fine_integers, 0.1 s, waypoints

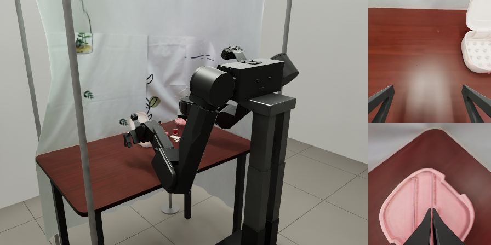R 617 -214 50, 44 -41 -80, -69 -72 -2, 2. L 465 245 85, 76 0 -64, 0 -100 0, 96. Camera -768 982 699, 72 -61 -34, -65 -76 0
61717,-21382,4962,25791,-10494,8751,213,46469,24492,8460,28474,-71,13245,9646

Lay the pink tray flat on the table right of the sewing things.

61376,-20882,2150,25915,-10202,8355,0,46505,24520,8438,28522,-128,13258,10000
